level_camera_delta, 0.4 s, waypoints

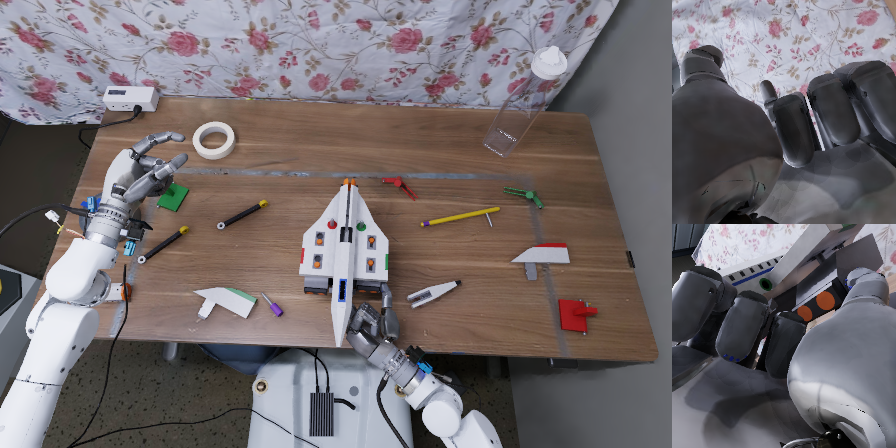R 83 837 255, 6 -36 93, 100 1 -7, 47, tips -43 -140 234, -41 -199 237, -13 -144 135, 8 -147 132, 28 -154 129. L -274 599 432, 94 -3 33, -31 26 91, 45, tips -64 139 226, -63 194 227, -25 147 126, -5 154 128, 13 161 121. Camera 947, 1 90 43, 100 -1 0

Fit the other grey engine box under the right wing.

R501490500500500500453t500500500 L500500500500500500503t500500500i500500500
